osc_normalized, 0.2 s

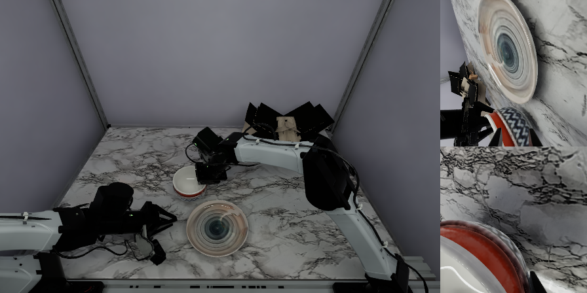R 345 58 52, 24 38 -89, 30 -91 -30, 23. L 171 140 82, 35 -76 -55, -11 55 -83, 24. Camera -173 5 657, 76 -1 -65, 0 -100 1

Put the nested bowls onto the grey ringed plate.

[-0.065, -0.047, 0.220, 0.011, -0.001, 0.100, 1.00, 0.064, 0.149, 0.137, 0.005, -0.001, 0.208, 0.49]
